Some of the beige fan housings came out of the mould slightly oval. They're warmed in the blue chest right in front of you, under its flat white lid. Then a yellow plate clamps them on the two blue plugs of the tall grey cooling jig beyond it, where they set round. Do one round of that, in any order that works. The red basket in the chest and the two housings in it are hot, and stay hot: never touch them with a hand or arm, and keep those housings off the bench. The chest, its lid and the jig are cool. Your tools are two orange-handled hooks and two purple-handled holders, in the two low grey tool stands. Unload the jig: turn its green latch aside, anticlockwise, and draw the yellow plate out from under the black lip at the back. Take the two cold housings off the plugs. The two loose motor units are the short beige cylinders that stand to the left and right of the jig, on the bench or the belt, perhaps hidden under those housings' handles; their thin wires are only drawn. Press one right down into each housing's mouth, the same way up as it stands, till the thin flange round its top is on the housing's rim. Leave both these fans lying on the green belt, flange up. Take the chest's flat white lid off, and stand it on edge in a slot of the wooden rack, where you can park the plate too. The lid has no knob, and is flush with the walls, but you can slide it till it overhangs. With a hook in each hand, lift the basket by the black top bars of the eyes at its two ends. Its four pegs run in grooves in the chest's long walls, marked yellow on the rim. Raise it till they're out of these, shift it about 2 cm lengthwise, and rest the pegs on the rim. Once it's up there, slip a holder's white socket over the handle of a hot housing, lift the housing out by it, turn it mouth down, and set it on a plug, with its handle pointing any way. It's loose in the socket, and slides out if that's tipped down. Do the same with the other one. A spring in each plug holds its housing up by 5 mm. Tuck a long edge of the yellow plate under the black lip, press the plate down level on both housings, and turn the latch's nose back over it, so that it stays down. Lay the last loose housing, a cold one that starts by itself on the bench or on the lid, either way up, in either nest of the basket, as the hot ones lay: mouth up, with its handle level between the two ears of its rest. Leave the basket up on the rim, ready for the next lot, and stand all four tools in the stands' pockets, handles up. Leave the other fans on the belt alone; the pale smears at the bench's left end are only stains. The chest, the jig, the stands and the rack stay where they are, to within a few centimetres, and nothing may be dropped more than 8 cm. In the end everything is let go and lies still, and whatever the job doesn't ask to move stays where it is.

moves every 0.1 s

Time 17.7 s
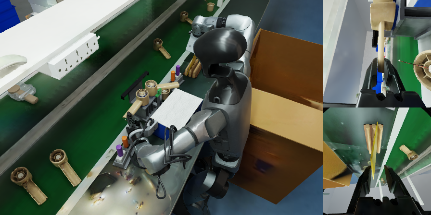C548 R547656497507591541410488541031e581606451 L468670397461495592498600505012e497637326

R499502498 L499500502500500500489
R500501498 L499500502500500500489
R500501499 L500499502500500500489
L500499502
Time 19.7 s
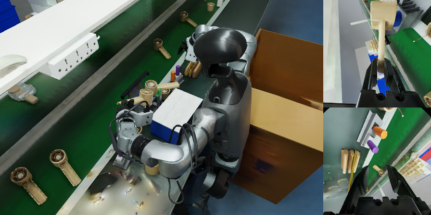C548 R527660481460587528409459498041e590626455 L469646389482531593481592465012e508621316

R498521482503479513500 L501499477480505509490
R500517484502480514500 L501501475480503509490
R500515486501481514500 L501502475480503508490
R500513487499481515500 L501504475479503508490
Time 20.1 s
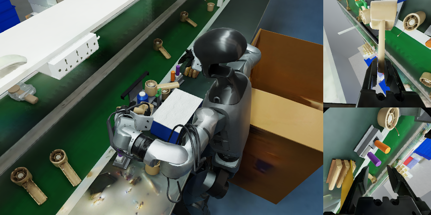C548 R527669475438577515422442478041e598638450 L469647381482554582468575443012e510620315

R501513487498482515500 L501505475479503509490
R500511485497482514500 L501507474480503509490
R500510485496483514500 L501508474480502509490
R498508483494483514500 L500509474479502509490
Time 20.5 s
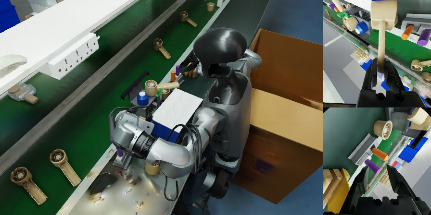C548 R526673472423564498440427468041e599644448 L470649372477571566458554427012e511620315

R499509482492483513500 L500509474479502509490
R499507480491483512500 L500510475479503509490
R499507480490483510500 L499510475479503509490
R499504478489483510500 L497510476479502509490
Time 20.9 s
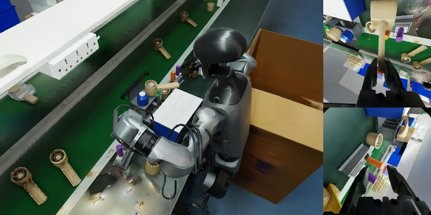C548 R524674466416549477460415466041e595648449 L469653364469583547450528418012e511619315

R499503478488483509500 L496511477480502509490
R500502476487484508500 L494511479480503509490
R500501476486484508500 L492511480479503509490
R500499476486484508500e488494508 L489511483478504508490
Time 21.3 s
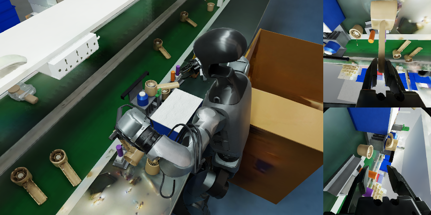C548 R523673460416534457476407473041e589650451 L467656357462587530447506416012e511619315

R500498476486484508500e488491509 L488511487478504508490
R500497477487485508500 L485511491479505508490
R500496476486485509500 L483512493480505509490
R500494477487485510500 L479513498480506510490e480510515
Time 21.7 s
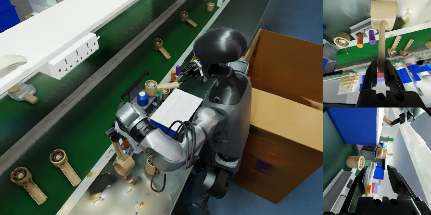C548 R521670452423512437494401488041e584648454 L461661354453588508441475423012e505619320

R501494477487485510500 L475513501480505511490e477513518
R502498485492490506500e491496504 L470506513484506511490
R502501492497495502500e497492504 L464500517485506513490
R502500496 L472507511487503507490
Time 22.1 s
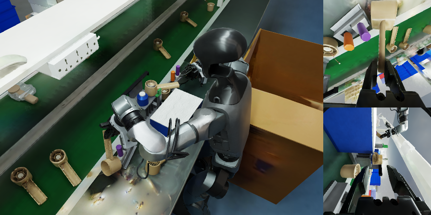C548 R521670448429502429501400496041e580647455 L452665361443582497437454437012e496624329

R500498496 L473509509485502507490
R500498497 L473511512483503506490
R500498497 L479509511486503505490
R500498498 L478508507485502506490e493497529
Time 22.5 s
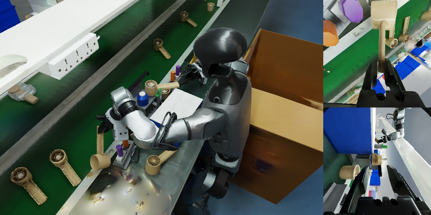C548 R521670447430501429502400497041e581647455 L444669368438577488437441450012e490627341

L477510513483503506490e494495536
L480510512486503506490
Re499494502 L479513507485502507490
Re499494502 L476512512484503509490
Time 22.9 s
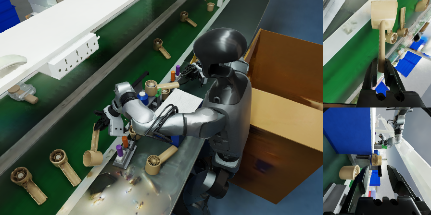C548 R521669447430501429502400496041e581646455 L439674376432571481438430465012e489627353

L480509512487503508490
L478505505488503511490
L479506505489504512490e505505523
L482507509490506511490e506504524
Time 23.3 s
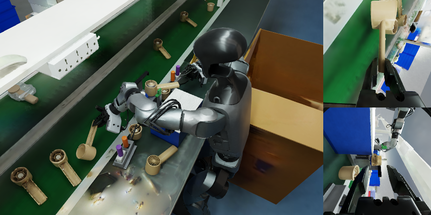C548 R521669447430501429502400497041e580646455 L433678383423560478443420479012e490631364

L484506502492503510490
L486507501494503509490
L489504500496502507490
L490501495496501506490
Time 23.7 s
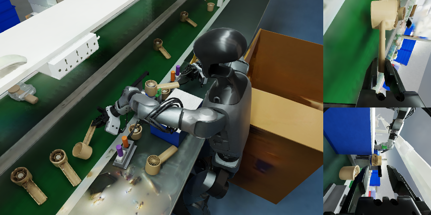C548 R521670447430501429502400497041e580645456 L430682385418553479449415486012e492634369

L493502494497499504490
L494504494497499503490
L494502494498499503490e502499506
L494502493498499502490e502497505
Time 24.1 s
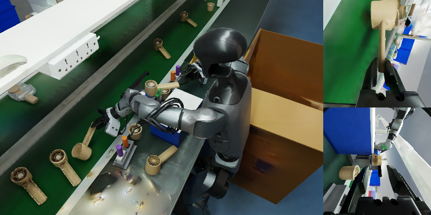C548 R521670447430501429502400497041e580645456 L430685386417552479450414487012e492636370

L495504493
L494502492498498502490
L495499493
L496498493
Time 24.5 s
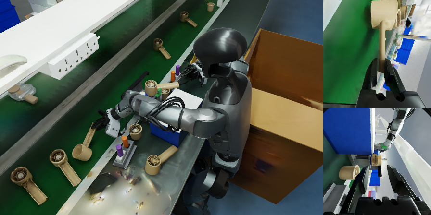C548 R521670447430501429502400497041e580645456 L430686386417551479451414487012e493636372

L496498493
L496498493
L497498493
L498498494
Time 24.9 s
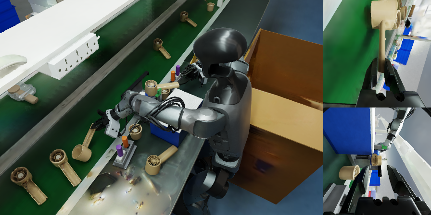C548 R521670447430501429502400497041e580645456 L429686385417551478451414487012e493636372

L498498496
L498498498
L499498499
L499498499
